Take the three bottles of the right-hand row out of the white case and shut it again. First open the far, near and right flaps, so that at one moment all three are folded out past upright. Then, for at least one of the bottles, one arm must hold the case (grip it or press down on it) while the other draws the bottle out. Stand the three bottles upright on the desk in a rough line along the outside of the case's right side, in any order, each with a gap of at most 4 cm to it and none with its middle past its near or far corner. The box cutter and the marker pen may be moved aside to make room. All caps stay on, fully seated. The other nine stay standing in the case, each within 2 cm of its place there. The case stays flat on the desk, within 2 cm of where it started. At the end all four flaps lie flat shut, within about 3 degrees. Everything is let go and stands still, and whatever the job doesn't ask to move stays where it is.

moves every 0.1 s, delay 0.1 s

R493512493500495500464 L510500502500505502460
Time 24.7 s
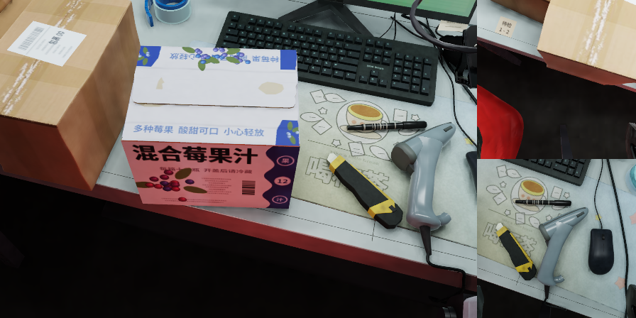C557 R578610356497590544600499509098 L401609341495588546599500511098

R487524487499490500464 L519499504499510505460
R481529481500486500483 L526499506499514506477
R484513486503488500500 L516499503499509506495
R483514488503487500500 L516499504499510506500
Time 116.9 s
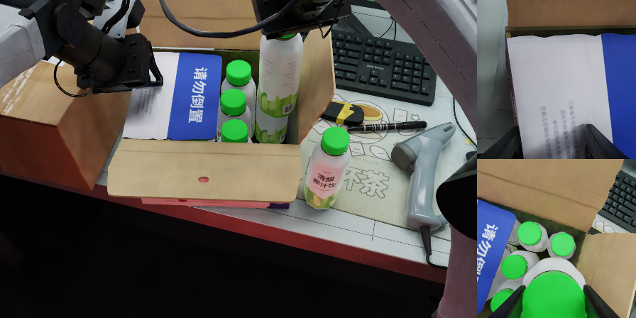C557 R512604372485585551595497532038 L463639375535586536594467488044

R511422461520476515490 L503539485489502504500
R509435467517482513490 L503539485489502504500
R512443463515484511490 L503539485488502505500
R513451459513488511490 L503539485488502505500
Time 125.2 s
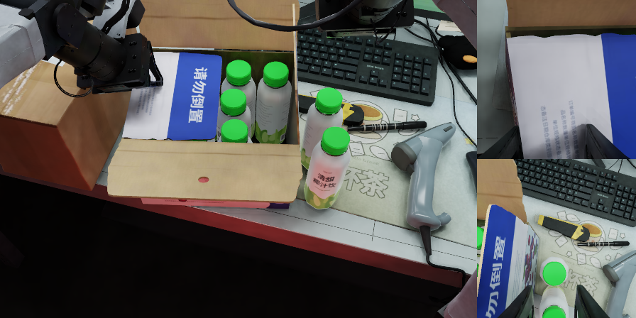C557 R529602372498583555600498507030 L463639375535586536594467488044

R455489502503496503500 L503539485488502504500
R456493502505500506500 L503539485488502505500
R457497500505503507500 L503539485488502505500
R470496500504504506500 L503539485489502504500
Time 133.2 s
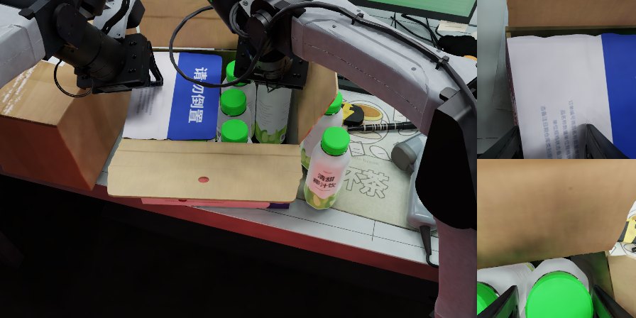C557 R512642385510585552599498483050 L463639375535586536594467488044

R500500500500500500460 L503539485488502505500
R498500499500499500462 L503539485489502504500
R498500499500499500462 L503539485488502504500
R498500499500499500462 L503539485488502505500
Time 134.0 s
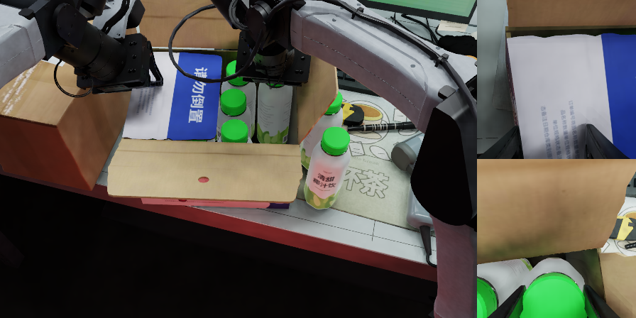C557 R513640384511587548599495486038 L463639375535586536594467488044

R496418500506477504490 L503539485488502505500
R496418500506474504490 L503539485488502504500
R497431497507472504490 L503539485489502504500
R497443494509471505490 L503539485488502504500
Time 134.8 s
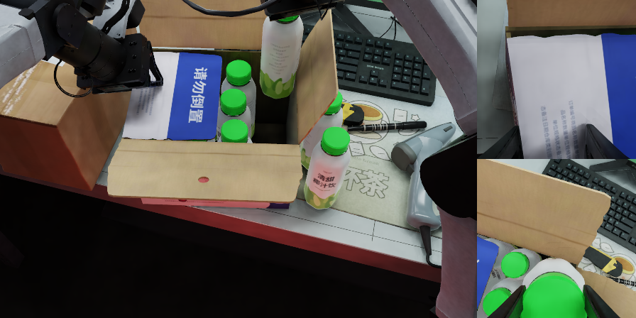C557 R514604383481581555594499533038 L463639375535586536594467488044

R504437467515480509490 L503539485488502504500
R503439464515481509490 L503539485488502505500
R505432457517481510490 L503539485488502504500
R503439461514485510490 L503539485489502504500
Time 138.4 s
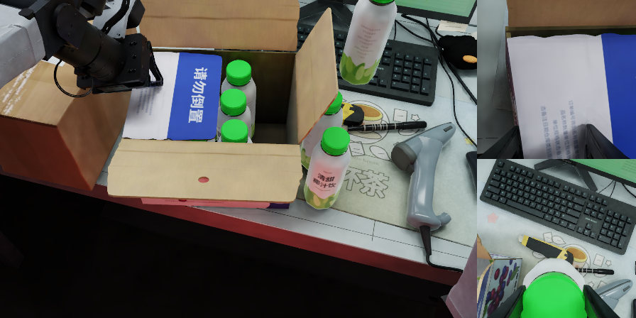C557 R546606390493584554599500513038 L463639375535586536594467488044

R489535495500508507490 L503539485488502504500
R491515488502506507490 L503539485489502504500
R490505486505507508490 L503539485489502504500
R487505487507509508490 L503539485488502505500
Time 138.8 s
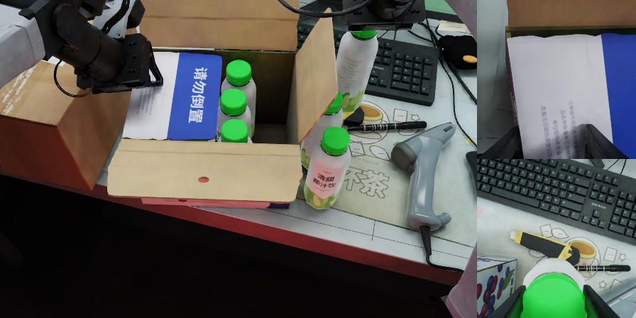C557 R544624392497587549600501505038 L463639375535586536594467488044

R485511487506509508490 L503539485488502505500
R479511486504507503490 L503539485489502504500
R475504488504504500490 L503539485489502504500
R473496491506502499490 L503539485488502505500
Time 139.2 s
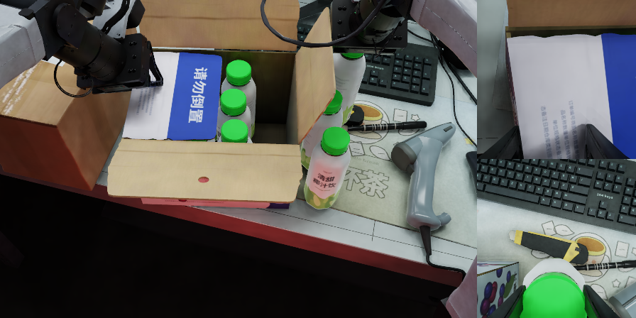C557 R539632389500587550600500499038 L463639375535586536594467488044

R476497494505502499490 L503539485488502505500
R484500495504503499490 L503539485489502504500
R489504495503503500490 L503539485489502504500
R493505495502502501490 L503539485488502505500
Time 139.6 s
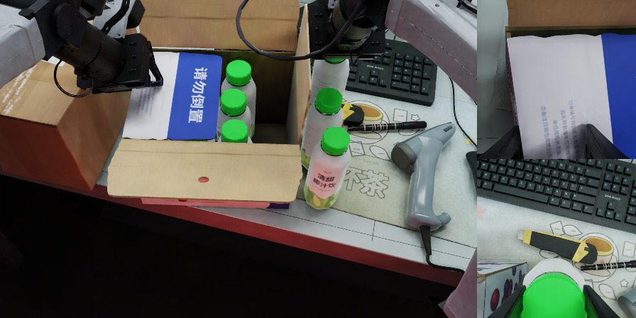C557 R534632389504585552600497498038 L463639375535586536594467488044

R494506494502501502490 L503539485488502505500
R493506493502501503490 L503539485488502504500
R492504493502501503490 L503539485489502504500
R492502492502500503490 L503539485488502504500
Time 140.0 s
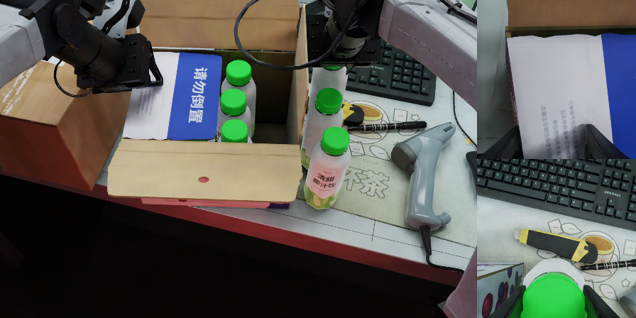C557 R535637388505586551600495497038 L463639375535586536594467488044

R492500493503500503490 L503539485488502505500
R493497493503500503490 L503539485488502504500
R493494493503500504490 L503539485488502504500
R493491495504500504490 L503539485488502504500
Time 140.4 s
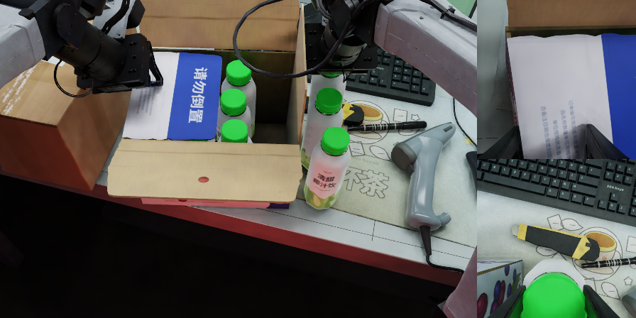C557 R534639387506586551600495498038 L463639375535586536594467488044

R493490495504500504490 L503539485488502504500
R493490495504500504490 L503539485488502504500
R493490494504500504490 L503539485489502504500
R493490494504500504490 L503539485488502504500
R493490494504500504490 L503539485488502505500
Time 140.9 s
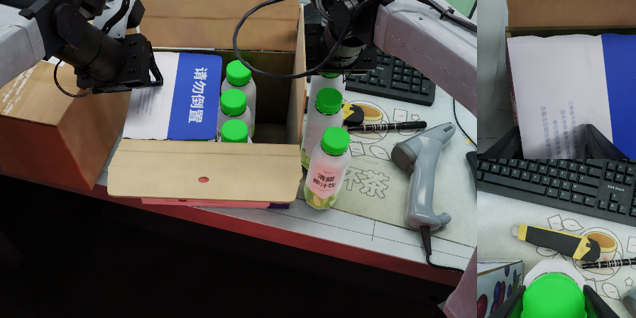C557 R534639388506586551600495498038 L463639375535586536594467488044

R493489494504500504490 L503539485488502505500
R493489495504500504490 L503539485489502504500
R493489495504500504490 L503539485488502504500
R493489494504500504490 L503539485488502505500
R493488494504500504490 L503539485488502504500
R493489494504500504490 L503539485489502504500
R493489495504500504490 L503539485488502505500
R493489494504500504490 L503539485488502505500
R493489494504500504490 L503539485488502504500
R493488494504500504490 L503539485489502504500
R493489494504500504490 L503539485488502504500
R493489494504500504490 L503539485488502505500
R493489494504500504490 L503539485488502504500
R493489494504500504490 L503539485489502504500
R493489494504500504490 L503539485488502504500
R495488495503500504490 L503539485488502505500
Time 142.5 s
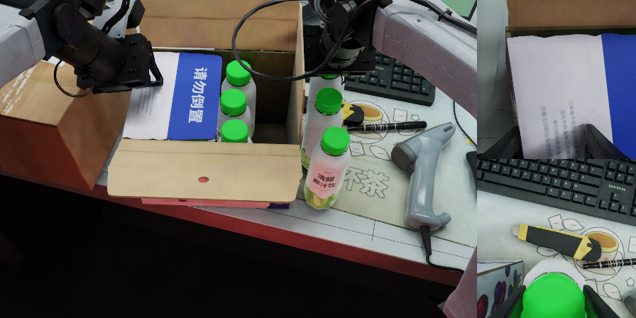C557 R534640387506586551600495498038 L463639375535586536594467488044

R497487497503501504490 L503539485488502504500
R498489499503500503490 L503539485489502504500
R498493499 L503539485488502504500
R498494499 L503539485488502505500
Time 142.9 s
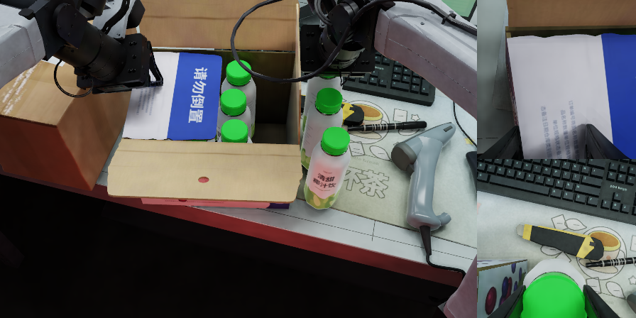C557 R533638387504585553600497497038 L463639375535586536594467488044

R499494498 L503539485488502504500
R499494499 L503539485488502504500
R499499501 L503539485488502504500
R499504504 L503539485488502504500
R499509503 L503539485488502504500
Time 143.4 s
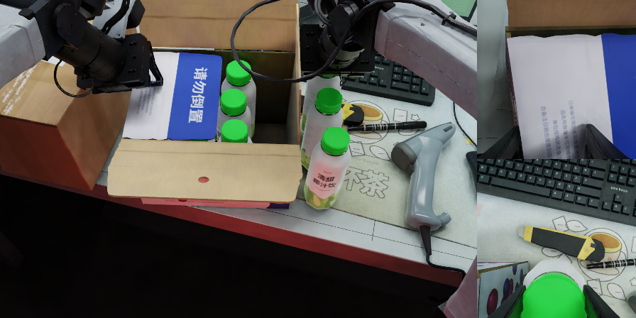C557 R533638387504584554600497497038 L463639375535586536594467488044

R500512501 L503539485488502504500
R501509500 L503539485488502504500
R501508500 L503539485489502504500
R500507501 L503539485488502504500
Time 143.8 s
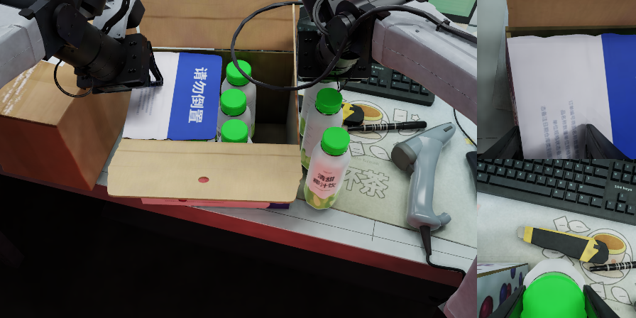C557 R532642387504584554600498497038 L463639375535586536594467488044

R500509500 L503539485488502505500
R501510500 L503539485488502504500
R501510500 L503539485489502504500
R501513499 L503539485489502504500
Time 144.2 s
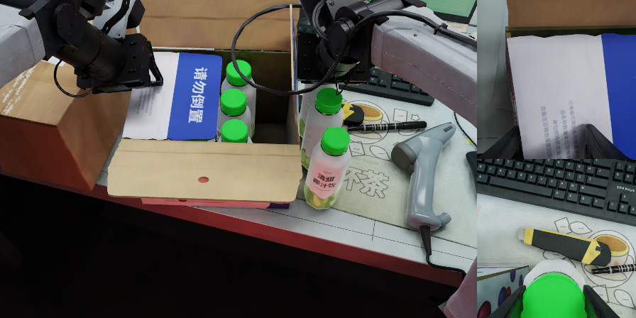C557 R532643388503583555600498497038 L463639375535586536594467488044

R501514498 L503539485488502505500
R501514498497500499490 L503539485488502505500
R501514498496500499490 L503539485489502504500
R501514498496500499490 L503539485489502504500
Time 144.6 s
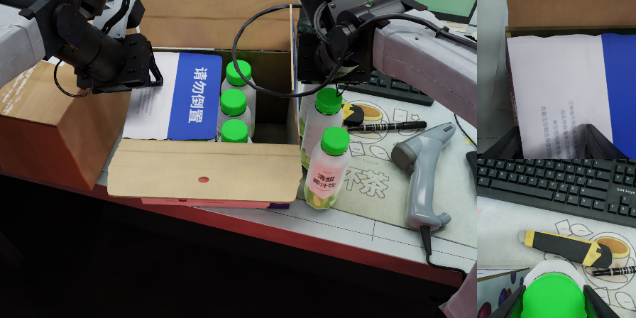C557 R532643388503582557600499497038 L463639375535586536594467488044

R501514498496500499490 L503539485488502505500
R501514498496500499490 L503539485488502505500
R501514498496500499490 L503539485488502504500
R501514498496500499490 L503539485488502504500
R501514499496500499490 L503539485488502505500
R501513499496499499490 L503539485489502504500
R500513498496499499490 L503539485489502504500
R500513498496499499490 L503539485488502505500
R500513498496499499490 L503539485488502504500
R499513498496499499490 L503539485488502504500
R499513498496499499490 L503539485488502505500
R500513498496499499490 L503539485488502504500
R500513498496499499490 L503539485489502504500
R499513498496499499490 L503539485488502504500
R499513498496499499490 L503539485488502505500
R499513498496499499490 L503539485488502504500
R500513498496499499490 L503539485489502504500
R500513498496499499490 L503539485489502504500
R499513498497499499490 L503539485488502505500
R499513498497499499490 L503539485488502505500
R500513498496499499490 L503539485488502504500
R500513497496499499490 L503539485488502504500
R500513497496499499490 L503539485488502504500
R500513497496499499515 L503539485488502504500
R500513497496499499515 L503539485488502504500
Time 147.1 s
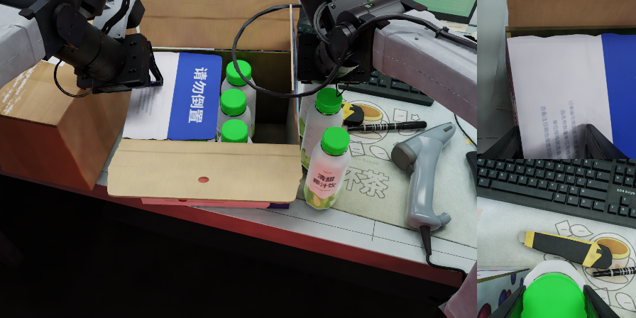C557 R532643388503582557600499497039 L463639375535586536594467488044

R499513497496499499513 L503539485488502505500
R498507499 L503539485489502504500
R498502499 L503539485489502504500
R498501500 L503539485488502505500
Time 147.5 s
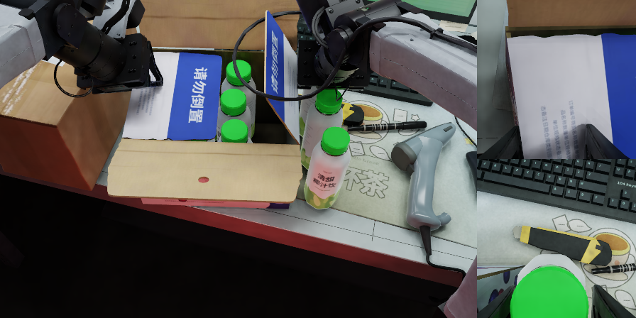C557 R533646388504584555600498497052 L463639375535586536594467488044

R499484500 L501516485488502505511
R500467500 L499493485489502504511
R501443499500495504500 L495478489492502503460
R503423500502492507500 L491465499499502501460
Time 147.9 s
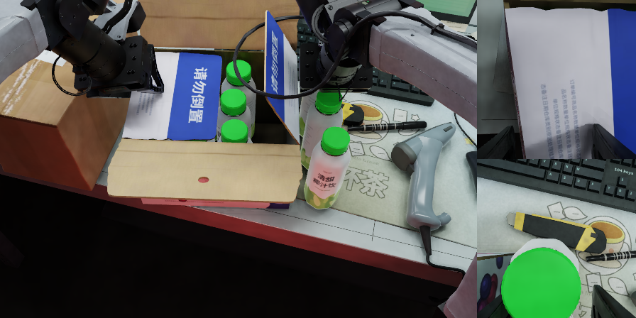C557 R534642384505587548600495498052 L462637371531591526595470492030

R502420493500485509460 L479458494508503498470
R497419488500480511460 L472452483515505494489
R486437488501478512468 L465464469515505498500
R479455490502478512487 L467474462514505501500
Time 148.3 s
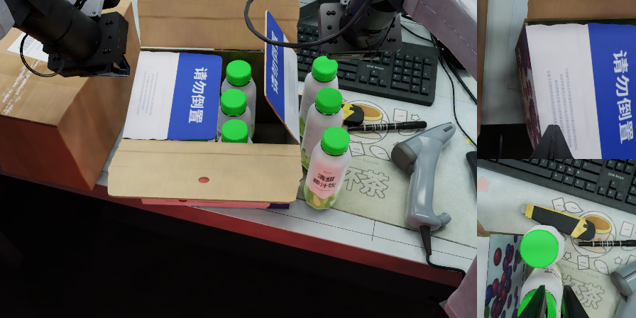C557 R536625381496591542600501508007 L456625369535587534594468487000

R476471489501479510500 L475487459512506504500
R481478492501484508500 L481499470506504504500
R476481495502485507500 L484503469505504505500
R469485496502484507500 L485505465505503506500
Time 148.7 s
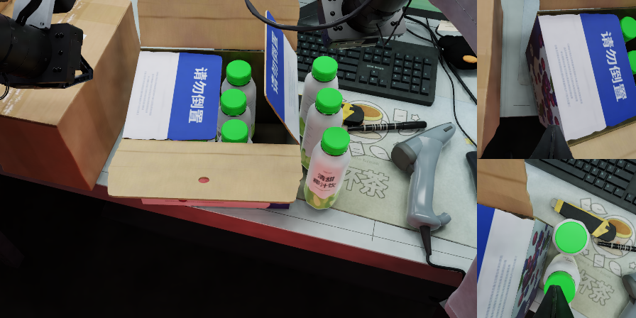C557 R530619378481591538596510525000 L449616357536581546593471478000

R463486496502483507500 L484505457506503507500
R468486495502485506500 L486502467506502506500
R467488496504484507500 L490506467506501507500
R465491496505484507500 L494513464504501508500
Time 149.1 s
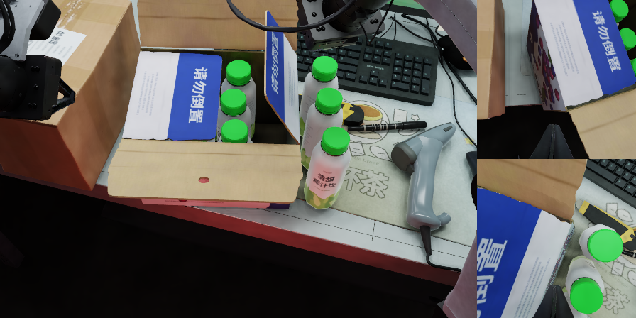C557 R522620377473590534592514536000 L446614347536578551593474473000

R459494497506482508500 L495515457504501509500
R467498495503485505500 L494511468504500507500
R472511494503485504500 L494517469502498507500
R473520495504484504500 L496527467500497507500
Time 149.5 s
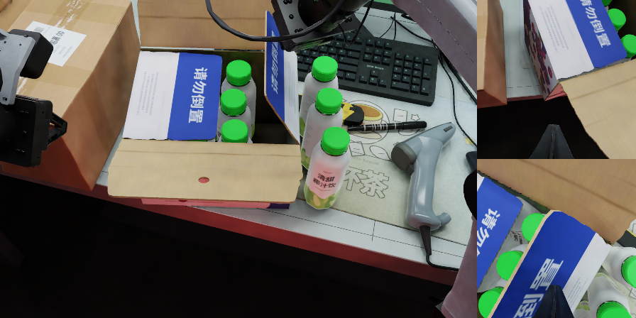C557 R511620378462586534585518550000 L447614334535574557593482467000

R472526493504482503500 L497531462501496507500
R478513491504484503500 L494524472501495505500
R483508491504487503500 L493523475502493506500
R486509494504489503500 L496527473502493507500
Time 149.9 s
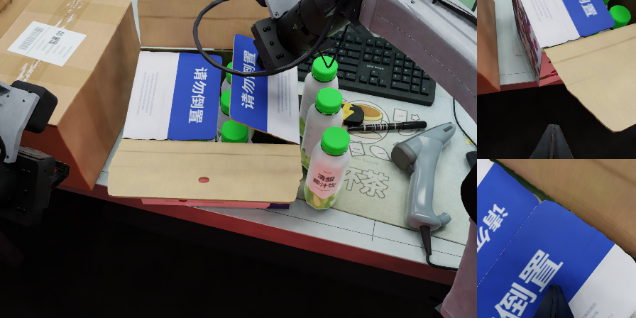C557 R505630377457585530578518560000 L449619321536572559592485463000

R487513493504489503500 L498532468503493508500
R489505493504491503500 L491525479503489507500
R492501493503493502500 L499519493505485507500
R493499494503495502500 L512514501505484508500
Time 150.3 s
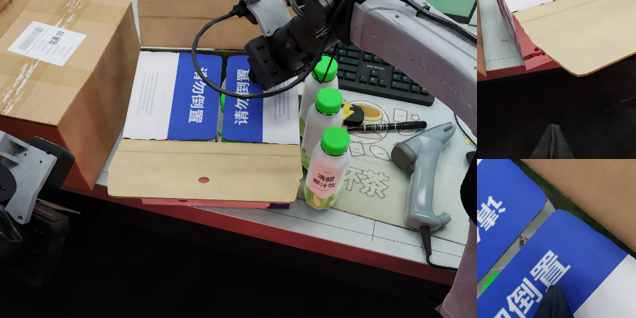C557 R503636377454584529574518565000 L453624311536573558590489458000

R494504493502495501500 L523516501505485509500
R495504492501496501500 L515512505506485507500
R496507492500496500500 L513501511507487502500
R496509492499496500500 L512494516507489500500
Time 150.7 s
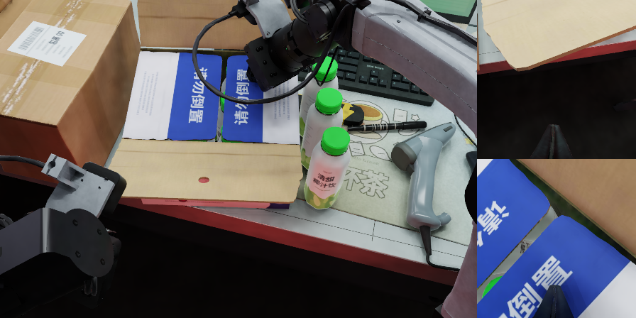C557 R502636378452582531573517566000 L462630308525576560593498463000

R496511492499496499500 L516491515506492500500
R496512492498496499500 L515495513505495501500
R496513492498496499500 L512496510504496501500
R497514492497496498500 L508496509504497501500
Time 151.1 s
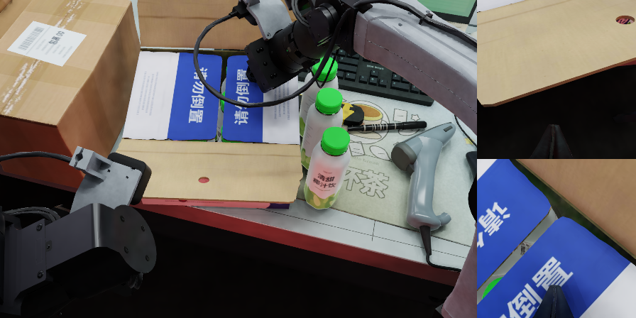C557 R502636378451581532573517567000 L469630311522574563595498468000

R497515491497497498500 L506495508504497501500
R497515491497497498500 L503496507504497502500
R497518491497497498500 L500497507504497502500
R497521491496497497500 L498497506504497501500
